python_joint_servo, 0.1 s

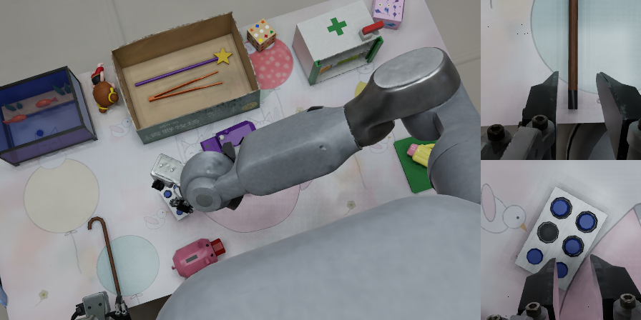R joints -11 75 -76 85 93 -36 41, 316 94 77, 16 21 -97, 78 -63 -1, 24. L joints 114 -70 -31 -106 -17 20 -1, 152 296 63, 50 -3 -87, -4 -100 1, 25. Camera 99 33 1221, 21 -7 -97, -31 -95 0
right.servo_j([-0.196, 1.313, -1.324, 1.490, 1.622, -0.631, 0.721])
right.gripper.move(0.024)
left.servo_j([1.994, -1.218, -0.547, -1.846, -0.289, 0.342, -0.017])
left.gripper.move(0.025)

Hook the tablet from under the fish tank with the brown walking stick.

left.servo_j([1.976, -1.217, -0.544, -1.846, -0.291, 0.355, -0.017])
left.gripper.move(0.024)
